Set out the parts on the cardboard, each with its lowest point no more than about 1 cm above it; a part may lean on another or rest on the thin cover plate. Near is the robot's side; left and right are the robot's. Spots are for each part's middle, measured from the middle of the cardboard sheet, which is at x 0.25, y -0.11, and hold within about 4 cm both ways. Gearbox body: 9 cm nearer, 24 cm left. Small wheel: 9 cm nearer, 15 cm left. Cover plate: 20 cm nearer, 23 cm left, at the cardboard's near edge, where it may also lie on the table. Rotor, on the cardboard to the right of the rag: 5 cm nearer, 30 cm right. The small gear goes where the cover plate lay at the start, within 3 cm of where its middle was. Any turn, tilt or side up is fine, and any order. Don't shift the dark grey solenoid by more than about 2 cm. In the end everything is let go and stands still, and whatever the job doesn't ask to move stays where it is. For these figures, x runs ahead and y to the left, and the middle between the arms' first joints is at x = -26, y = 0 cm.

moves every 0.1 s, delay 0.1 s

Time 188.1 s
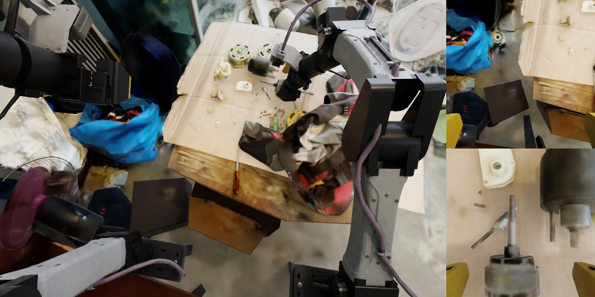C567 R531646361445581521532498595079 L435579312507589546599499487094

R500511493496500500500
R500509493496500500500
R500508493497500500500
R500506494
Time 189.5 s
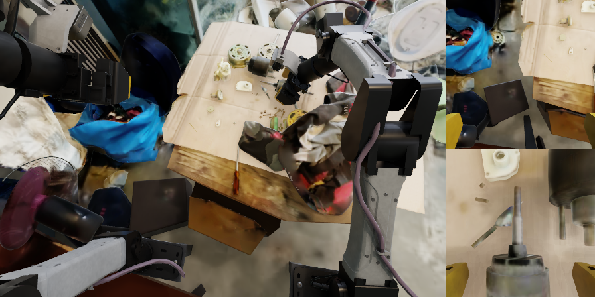C567 R531648360445581518532500595079 L435579312507589546599499487094

hold
hold
R500500499499500500460
R500500499499500500460
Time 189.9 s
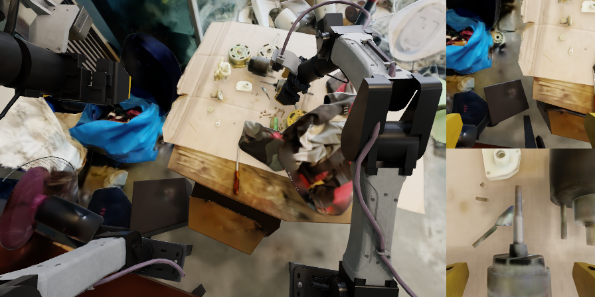C567 R531648359445581518532500595058 L435579312507589546599499487094

R500500499500500500472
R500500499500500500487
R500500499500500500488
R500500499500500500488
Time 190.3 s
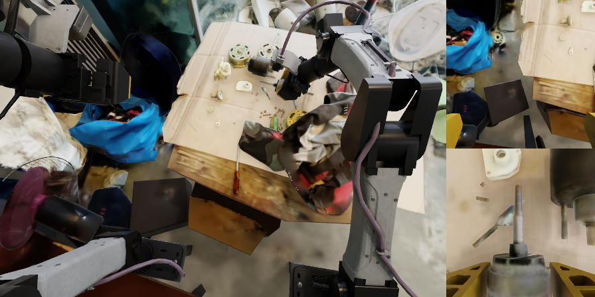C567 R531648359445581518532500595043 L435579312507589546599499487094

R500489503502500499490
R500477506504500499490
R500466507505501499490
R500454509507501499490
R501443508507506500490
R501431508507511501490
R508412506508519501490
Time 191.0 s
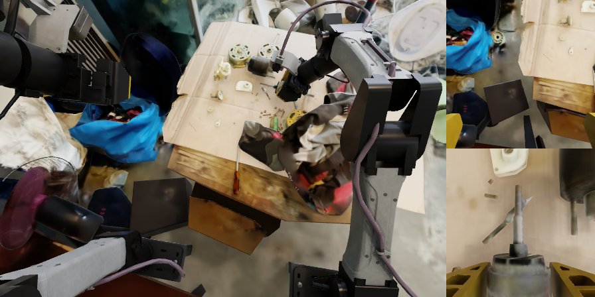C567 R531646358446583516535505594043 L435579312507589546599499487094

R507418506509516501490
R512414505509519501490
R523429500508520501490
R535441494505522501490
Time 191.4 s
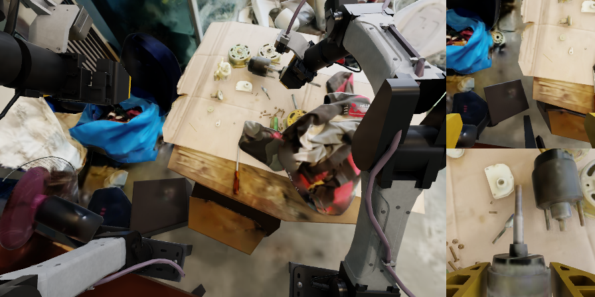C567 R532630357450582526549502587043 L435579312507589546599499487094

R540446493505522501490
R549454494506522500490
R552460493507522499490
R550464492507521499490
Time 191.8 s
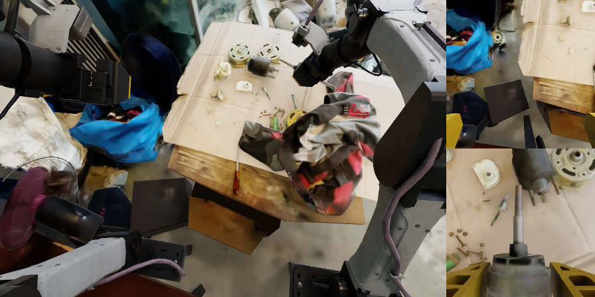C567 R544625353456583535565503576043 L435579312507589546599499487094

R549466491507521499490
R549467491507521499490
R549467490508521499490
R550467491508521499490
